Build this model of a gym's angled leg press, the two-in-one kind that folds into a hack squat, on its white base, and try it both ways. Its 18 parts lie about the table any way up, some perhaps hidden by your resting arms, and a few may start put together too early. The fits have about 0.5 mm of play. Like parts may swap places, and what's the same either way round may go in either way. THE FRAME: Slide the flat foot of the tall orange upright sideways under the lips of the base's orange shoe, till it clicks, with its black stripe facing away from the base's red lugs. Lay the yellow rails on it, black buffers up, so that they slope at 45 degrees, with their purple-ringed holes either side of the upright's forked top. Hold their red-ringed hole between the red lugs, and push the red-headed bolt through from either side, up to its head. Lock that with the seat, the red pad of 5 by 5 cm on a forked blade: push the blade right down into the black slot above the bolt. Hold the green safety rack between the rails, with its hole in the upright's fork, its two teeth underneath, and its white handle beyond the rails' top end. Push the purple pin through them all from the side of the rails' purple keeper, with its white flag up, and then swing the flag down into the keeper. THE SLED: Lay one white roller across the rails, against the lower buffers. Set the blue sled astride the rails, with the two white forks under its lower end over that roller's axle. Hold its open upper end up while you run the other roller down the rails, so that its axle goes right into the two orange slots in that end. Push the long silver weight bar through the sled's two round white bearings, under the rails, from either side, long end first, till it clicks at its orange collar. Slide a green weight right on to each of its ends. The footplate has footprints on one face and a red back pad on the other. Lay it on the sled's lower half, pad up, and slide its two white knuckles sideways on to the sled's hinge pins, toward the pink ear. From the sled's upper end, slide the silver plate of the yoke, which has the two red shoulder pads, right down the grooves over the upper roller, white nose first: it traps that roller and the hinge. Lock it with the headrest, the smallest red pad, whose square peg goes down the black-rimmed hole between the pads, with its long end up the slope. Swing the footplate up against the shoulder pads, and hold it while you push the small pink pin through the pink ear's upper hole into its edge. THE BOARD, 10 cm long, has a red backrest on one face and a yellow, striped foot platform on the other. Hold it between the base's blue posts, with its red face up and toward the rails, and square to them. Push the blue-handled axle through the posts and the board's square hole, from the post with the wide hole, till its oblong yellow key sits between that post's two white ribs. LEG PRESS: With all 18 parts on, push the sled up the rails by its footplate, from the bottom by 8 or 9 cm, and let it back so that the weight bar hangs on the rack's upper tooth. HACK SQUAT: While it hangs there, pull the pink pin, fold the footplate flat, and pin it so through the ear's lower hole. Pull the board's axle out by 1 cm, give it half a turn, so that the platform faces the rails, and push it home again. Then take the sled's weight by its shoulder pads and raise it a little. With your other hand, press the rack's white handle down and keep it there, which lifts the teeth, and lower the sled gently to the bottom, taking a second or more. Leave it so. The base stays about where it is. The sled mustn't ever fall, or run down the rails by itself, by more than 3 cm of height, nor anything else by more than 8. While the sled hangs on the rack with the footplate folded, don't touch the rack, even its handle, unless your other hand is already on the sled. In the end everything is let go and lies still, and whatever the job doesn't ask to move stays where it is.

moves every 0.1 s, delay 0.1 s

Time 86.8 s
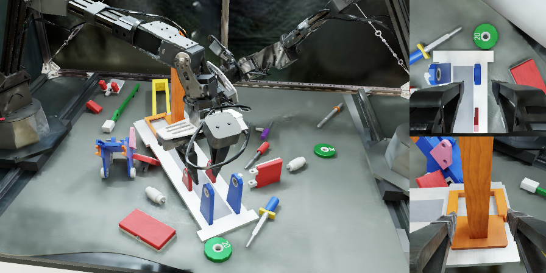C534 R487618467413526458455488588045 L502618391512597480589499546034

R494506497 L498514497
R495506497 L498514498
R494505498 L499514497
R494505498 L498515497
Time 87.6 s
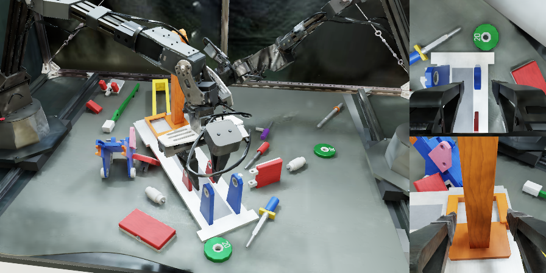C534 R484619465413526458454488588045 L502621390512597480589499546034

R495505498 L498514497
R496505499 L498514497
R495505498 L498515497
R495506498 L497515497
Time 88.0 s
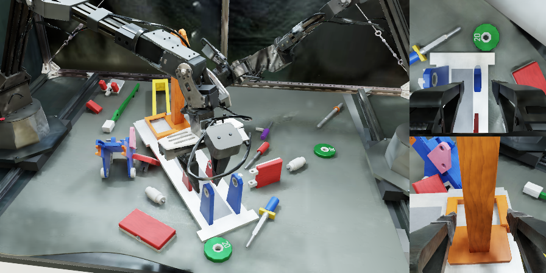C534 R483619465413526459454488588045 L502622390512597480589499546034

R496505499 L498515498
R498506499 L498516497
R498505500 L498516497
R498504500 L498515497
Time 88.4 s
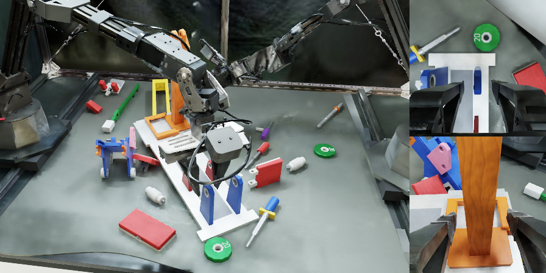C534 R482619464413526458454488588045 L502624390512597480589499546034

R498505500 L498515498
R499505499 L498515497
R499505499 L497516497
R499505499 L497515497
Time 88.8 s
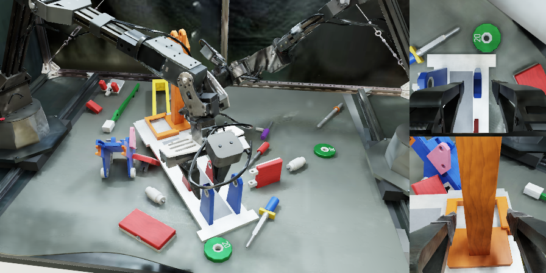C534 R482620464413526458454488588045 L503626389512597480589499546034

R499505499 L497513498
R499505499 L497512498
R499503499 L497511498
R499502500 L497511498
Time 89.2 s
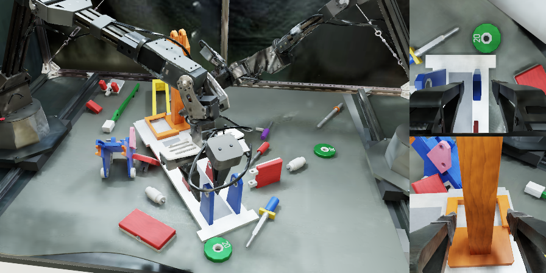C534 R482620464413526458454488588045 L503627389512597480589499546034

L497511498
L497510498
L497510499
L497510498
L498507499
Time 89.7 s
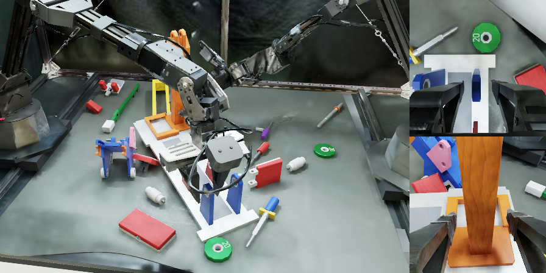C534 R482621464413526458454488588045 L502627389511597481589499546034

L499506499
L499506499
L499506499
L499505499
L499505499
L499504499
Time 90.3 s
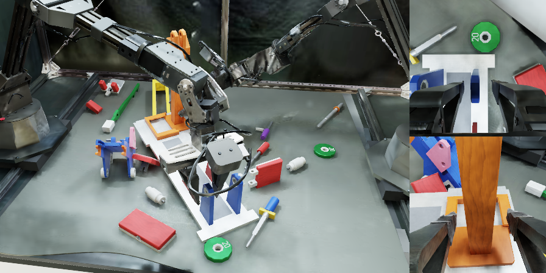C534 R482621464413526458454488588045 L502628389510598481589500546034

L500502500
hold
hold
L502501501
L504501502
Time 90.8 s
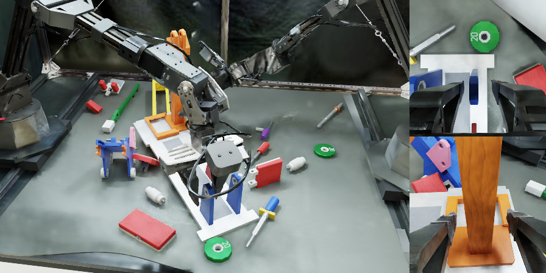C534 R482621464413526458454488588045 L502629389510598481589500546034

L504500502
L504498501
L503498501
L504499502
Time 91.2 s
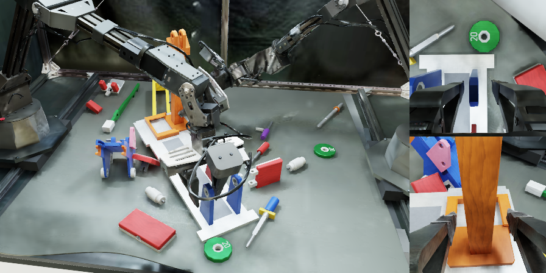C534 R482621464413526458454488588045 L502630389509598481589500546034

L503499501
L503498501
L504498502
L504498502
L503498502
L503498501
L503498502
L504498502
L503498501
L503498501
L504498502
L504498502
L503498501
L503498501
L503498502
L504498502
L504498502
L503498501
L502499502
L502499502
L502499502
L502499502500501499466
L502499502500501499466
L502499502500500500480
L501499501500499500491
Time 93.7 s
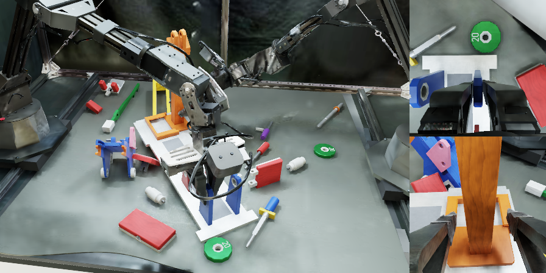C534 R482621464413526458454488588045 L502630389510598481589500545009

L500499500500500500491
L501499500500500500491
R500499500500499500460
R500500501500499500460
R500499501500500501470
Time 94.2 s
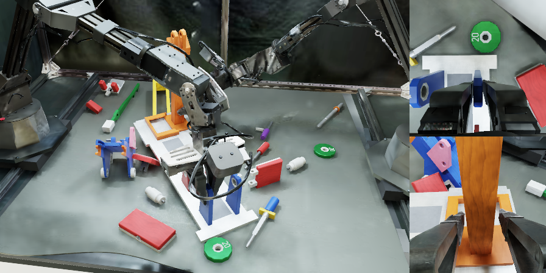C534 R482621464413526458454489588026 L502630389510598481589500545009

R499499501500500501479
R499499501500500501479
R499499502500501501479
R499499503
R500499502
R500499502
R500499502
R500499502
R500499502
R500499502
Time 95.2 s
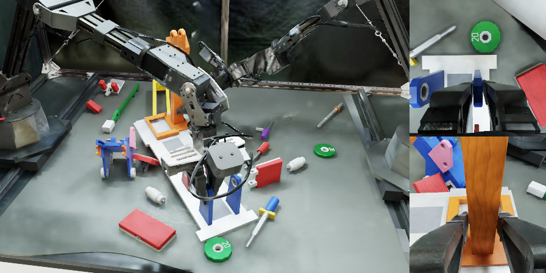C534 R482621464413526457453489588022 L502630389509598481589500545009

hold
R500497501 L500498500
R500494500501500500490 L501496500
R500491500 L501495500501500500491
R500489500502500501490 L502494499
R501487500 L502492499501500500491
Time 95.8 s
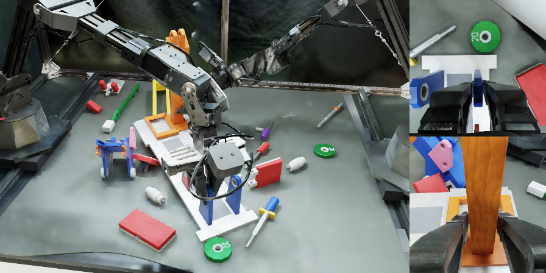C534 R481621464413526458454488588022 L502630389509598482589500545009

R501484500502500502490 L502491499501499500491
R501482499502500502490 L502491499
R501480499503500503490 L502489498501500499491
R500480500502500503490 L503490498
